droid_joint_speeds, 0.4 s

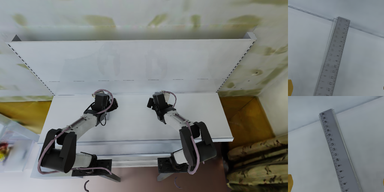R joints 18 82 38 -5 15 33, 352 -161 83, 68 -4 -73, -26 -95 -19, 93. L joints -15 81 37 -4 -12 -29, 355 179 90, 70 3 -72, 24 -95 19, 94. Camera -124 -39 934, 54 -3 -84, -3 -100 1

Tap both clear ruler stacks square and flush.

[-0.17, 0.52, 0.04, 0.77, -0.19, -0.63, 0.09, 0.15, 0.54, 0.06, 0.75, 0.17, 0.58, 0.09]
